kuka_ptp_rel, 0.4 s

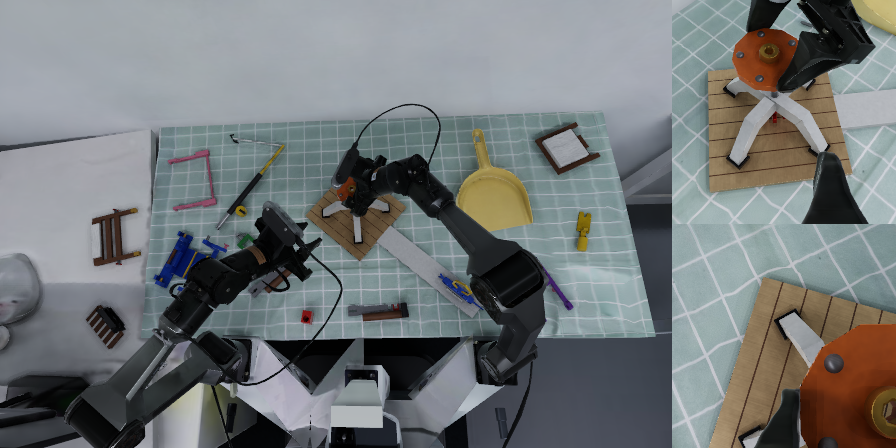R joints 33 108 -87 21 48 -44, 366 9 159, 21 46 -86, 91 -40 0, 72. L joints -34 57 -47 -19 36 24, 226 96 270, 51 -58 -64, -75 -66 0, 37. Camera 0 -11 1062, 30 6 -95, 1 -100 -6

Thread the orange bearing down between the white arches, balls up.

R: PTP_REL {A1 0.30, A2 0.43, A3 0.64, A4 -0.31, A5 -1.34, A6 0.60}
R: GRIP(30.5)
L: GRIP(37.4)
